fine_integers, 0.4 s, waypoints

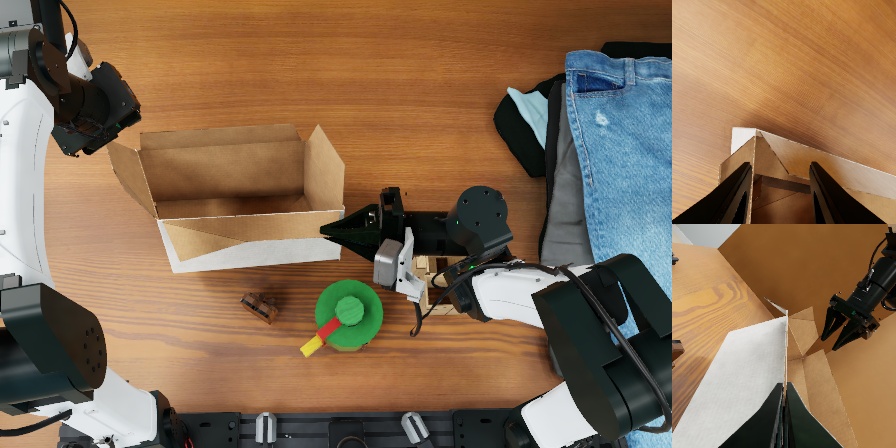R 250 25 184, 2 100 0, 63 -1 78, 3. L 392 290 205, 31 -13 -94, 50 -82 27, 35. Camera 29 35 866, 32 -3 -95, -1 -100 2
25036,2451,18447,-6615,-18285,-18450,259,39242,29012,20508,27866,8230,3840,3507

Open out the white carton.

26418,2295,20841,-6601,-18278,-19503,0,39256,28097,18995,27737,8216,4121,3578
